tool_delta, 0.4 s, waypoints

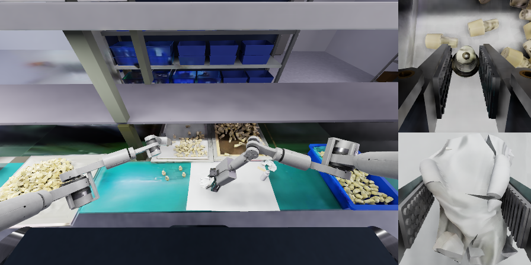R 53 711 301, -46 89 2, 4 0 100, 50. L -222 736 594, 1 82 57, 100 0 -1, 21. Base. Camera 818, 0 73 69, 100 0 0

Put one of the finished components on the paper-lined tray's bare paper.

R496470482502498497496 L495498529500500500496 B500500500
